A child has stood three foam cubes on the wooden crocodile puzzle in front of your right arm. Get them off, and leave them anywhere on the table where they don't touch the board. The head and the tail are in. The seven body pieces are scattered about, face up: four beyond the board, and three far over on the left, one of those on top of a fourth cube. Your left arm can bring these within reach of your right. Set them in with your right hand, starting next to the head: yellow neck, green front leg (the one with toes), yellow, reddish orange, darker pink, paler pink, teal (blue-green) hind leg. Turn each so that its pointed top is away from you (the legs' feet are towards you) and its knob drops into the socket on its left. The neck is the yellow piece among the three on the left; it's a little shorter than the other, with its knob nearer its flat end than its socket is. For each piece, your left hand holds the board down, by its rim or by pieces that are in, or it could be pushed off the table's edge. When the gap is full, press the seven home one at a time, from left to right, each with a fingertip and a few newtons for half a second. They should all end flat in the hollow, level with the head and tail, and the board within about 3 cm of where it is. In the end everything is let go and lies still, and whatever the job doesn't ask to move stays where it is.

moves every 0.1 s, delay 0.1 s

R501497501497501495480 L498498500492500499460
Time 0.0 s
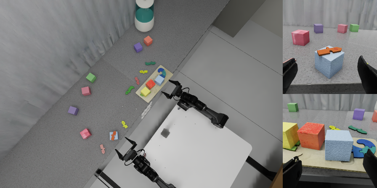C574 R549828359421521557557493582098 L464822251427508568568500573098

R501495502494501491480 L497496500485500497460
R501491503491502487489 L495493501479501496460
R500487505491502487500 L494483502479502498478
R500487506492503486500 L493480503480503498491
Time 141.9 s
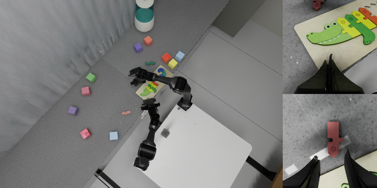C574 R495834368486598513592508537038 L514838334479563575597504524000

R499514504498502497500 L499502499
R501514503498501497500 L499502499
R501514503498501496500 L499502499
R501514503498501496500 L499502499
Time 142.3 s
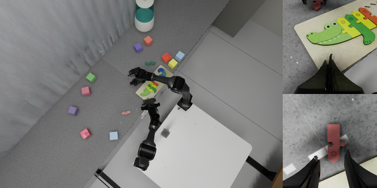C574 R495836369488599513593506537038 L514838334479563575597504524000

R501511502498502497500 L499502499
R502509502498502498500 L499502499
R502506502 L499502499
R502505502 L499502499
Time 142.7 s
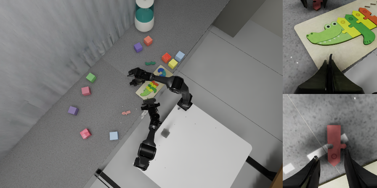C574 R495838369490599512593505537038 L514838334479563575597504524000

R502505501 L499502499
R503506501 L499502499
R502505500 L499502499
R502503500 L499502499
R501502499 L499502499
R501501499 L499502499
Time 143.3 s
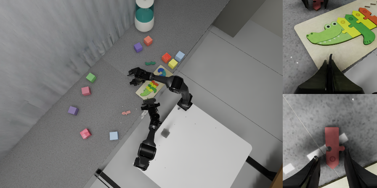C574 R495839370491599511593504536038 L514838334479563575597504524000

L499502499
L499502499
R501501499 L499502499
R501502499 L499502499
R501502499500500499476
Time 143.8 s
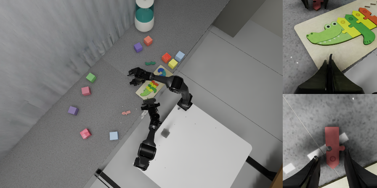C574 R495840370491599511593505536038 L514838334479563575597504524000

R501501499500500499476 L499502499
R501501499500500499487 L499502499
R500501500500499500494 L499502499
R499501500500499500494 L499502499
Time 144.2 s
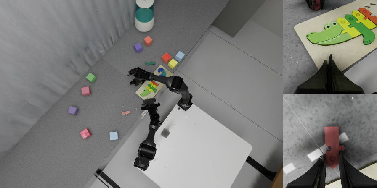C574 R495840370491599511593505535020 L514838334479563575597504524000

R500501500500499500494 L499502499
R501496499501499501504 L499502499
R500492499501499503500 L499502499
R500488499501502504500 L499502499
R500485500501504505500 L499502499
R498485501501511506500 L499502499
R497486501500517506500 L499502499
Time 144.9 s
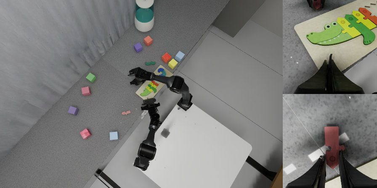C574 R496838370490599511594506533020 L514838334479563575597504524000

R497489501499521506500 L499502499
R497491501499523506500 L499502499
R497491502500523506500 L499502499
R496491502500523506500 L499502499
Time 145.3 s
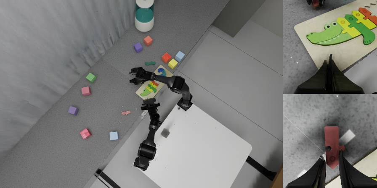C574 R495837370489599512599510507020 L514838334479563575597504524000

R496492502500523506500 L499502499
R496492502500523506500 L499502499
R496492503500523506500 L499502499
R496492503501522506500
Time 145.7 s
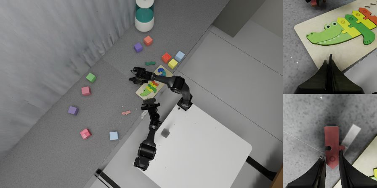C574 R495836370489599513598513484020 L514838334479563575597504524000

R495492503501522506500 L499502499
R495493503501522506500 L499502499
R495495503501523505500 L499502499
R495497503501523505500 L499502499
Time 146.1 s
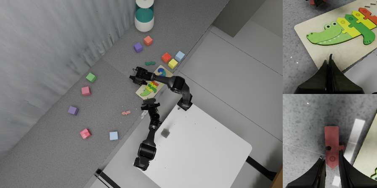C574 R495836370490598514590515459020 L514838334479563575597504524000

R495500503501519504500 L499502499
R495503503501514502500 L499502499
R495505504501508501500 L499502499
R496507504501503500500 L499502499
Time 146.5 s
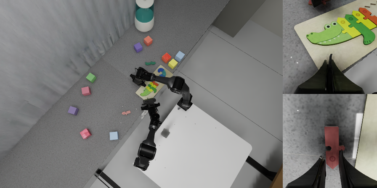C574 R495837370491598515579516441020 L514838334479563575597504524000

R496505503 L499502499
R496501504 L499502499
R496500504 L499502499
R496500504 L499502499
R496500504 L499502499
R496500504
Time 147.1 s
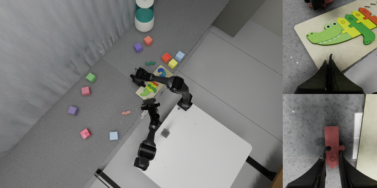C574 R494839370492599515578515439020 L514838334479563575597504524000

R497500503 L499502499
R498500502 L499502499
L499502499
L499502499
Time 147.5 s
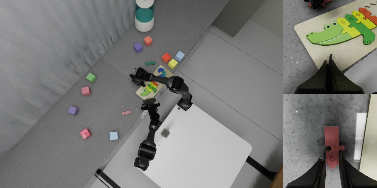C574 R494839371491598516578517439020 L514838334479563575597504524000

L499502499
L499502499
R500500500500500499519 L499502499
R500500500500500499519 L499502499
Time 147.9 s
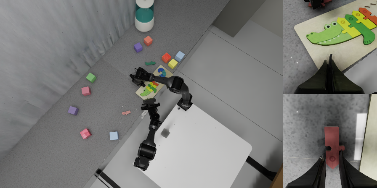C574 R494839371492598517578517440026 L514838334479563575597504524000

R500499500500500500512 L499502499
L499502499
L499502499
L499502499
R501493499500500501500 L499502499
R501488499501500502500 L499502499
R501483499501500504500 L499502499
R500478499502500505500 L499502499
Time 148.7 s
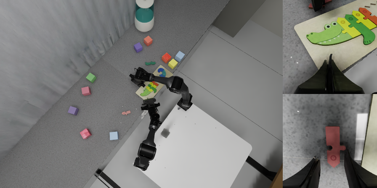C574 R493838371491598517578518440037 L514838334479563575597504524000

R501482500505478500500 L499502499
R501489500507455493500 L499502499
R501493500510437488500 L499502499
R500495500511431487500 L499502499
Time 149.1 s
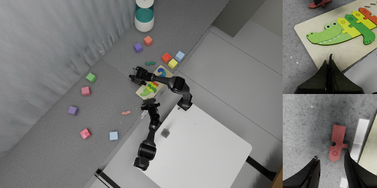C574 R493834371488598518592518464037 L514838334479563575597504524000

R500498500511430486500 L499502499
R499499501511429485500 L499502499
R499499501511429485500 L499502499
R499499501511429485500 L499502499
